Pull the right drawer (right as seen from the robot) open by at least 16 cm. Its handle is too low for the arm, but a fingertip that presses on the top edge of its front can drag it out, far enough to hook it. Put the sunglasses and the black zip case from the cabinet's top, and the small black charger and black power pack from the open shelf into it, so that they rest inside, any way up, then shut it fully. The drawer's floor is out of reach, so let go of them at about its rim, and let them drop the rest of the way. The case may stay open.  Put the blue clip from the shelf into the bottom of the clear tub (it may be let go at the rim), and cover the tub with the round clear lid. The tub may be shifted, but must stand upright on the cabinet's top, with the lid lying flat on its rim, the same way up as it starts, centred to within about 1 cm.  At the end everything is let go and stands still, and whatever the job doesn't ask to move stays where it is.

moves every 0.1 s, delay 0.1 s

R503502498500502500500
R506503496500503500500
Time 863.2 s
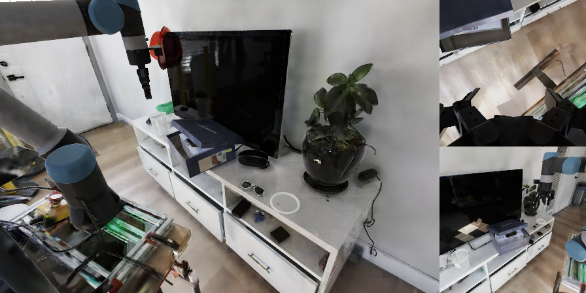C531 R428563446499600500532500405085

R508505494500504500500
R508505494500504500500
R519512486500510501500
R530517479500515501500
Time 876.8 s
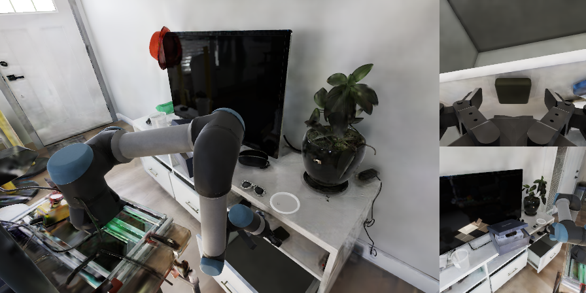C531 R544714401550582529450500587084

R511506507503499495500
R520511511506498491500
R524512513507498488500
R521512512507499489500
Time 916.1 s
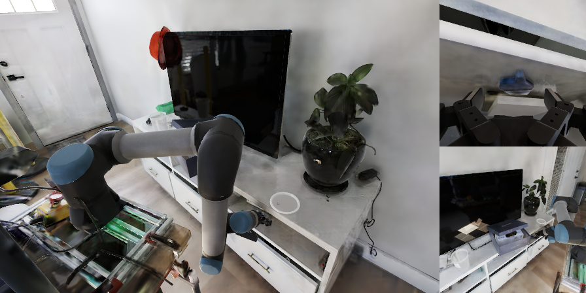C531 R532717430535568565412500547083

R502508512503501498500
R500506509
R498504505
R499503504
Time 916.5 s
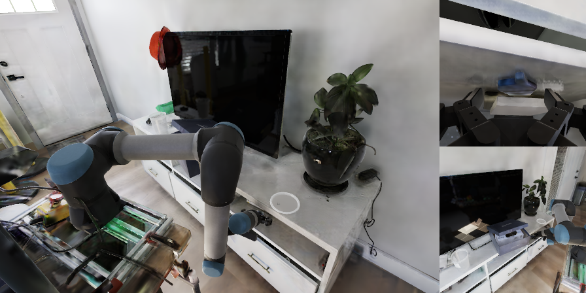C531 R534719433538564566413501550083

R498503504500499501460
R498503504500499501460
R498503503500500500460
R499501502500500500460
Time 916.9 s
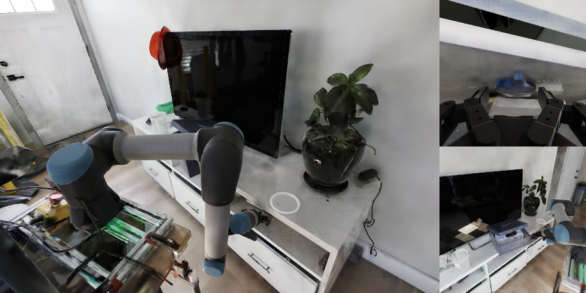C531 R534719434538565566413500549060

R499502502500500500460
R498502502500499501460
R498502502500500500460
R498502502500500500460
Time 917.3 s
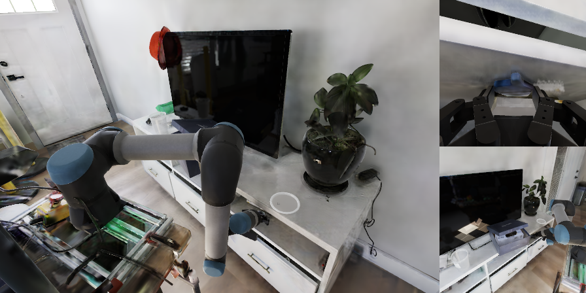C531 R534719434538564566413501550052

R498502502
R498502501
R498502501
R498502501
R498502501
R498502501
R498502501
R495494495502497500490
R492486490503495499490
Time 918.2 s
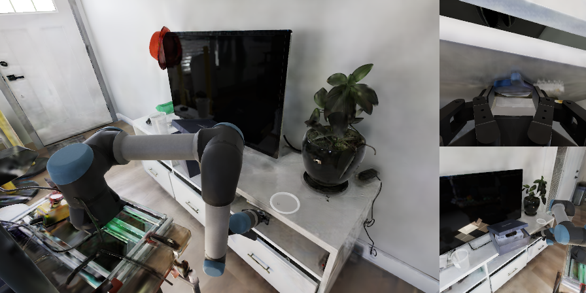C531 R534719434538564566413501549052

R489482476496492502490
R488483466488490504490
R486485452478487508490
R484486445473486509490
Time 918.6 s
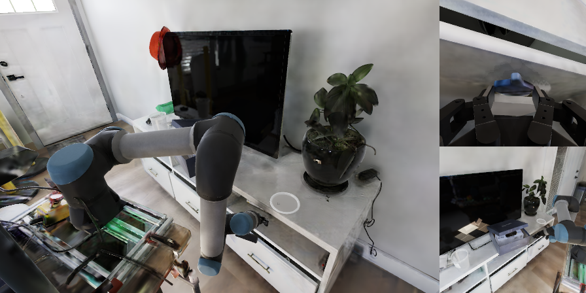C531 R529715425528571565408500540052

R483485450472489510490
R483484459474494510490
R479480478475503511490
R474475489474510512490
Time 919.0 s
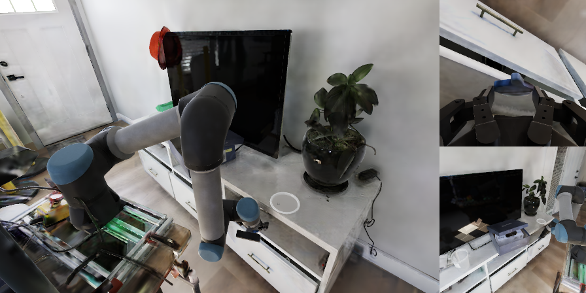C531 R523711410512590543404499528052

R468469505474517512490
R467466512475521511490
R466459518479521508490
R467452519483519506490
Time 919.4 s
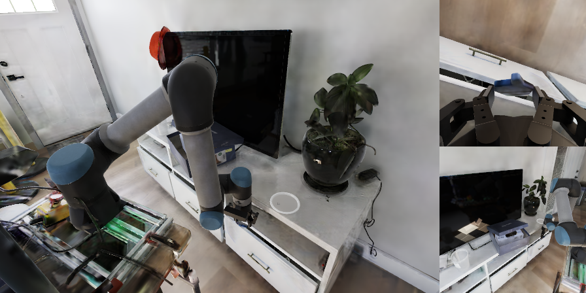C531 R511702409501599510411496545052

R471444518492514502490
R475440517498510499490
R477434517503507496490
R476430518504507495490
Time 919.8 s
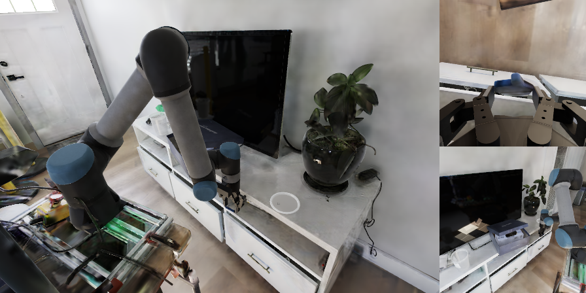C531 R498681416497600496422500563052

R475428520505506495490
R474428520505506495490
R472431525505503495490
R470433528505502495490
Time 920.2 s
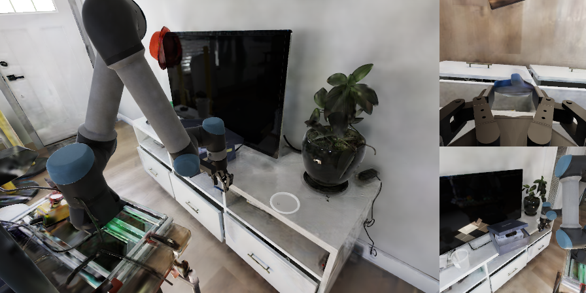C531 R488656423502600502427500569052

R466439534505498496490
R463441537504497496490
R460447543504494497490
R459450546503492497490
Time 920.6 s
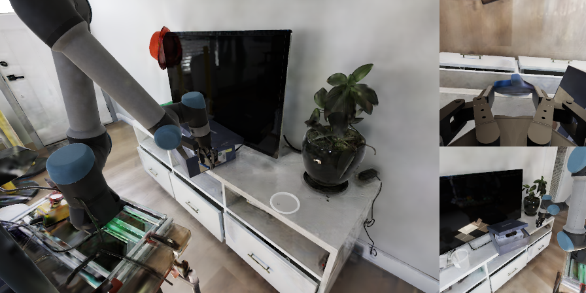C531 R475634435506600507426500567052

R458454549504490497490
R458455549503490497490
R458461553504491497490
R458466556503491497490
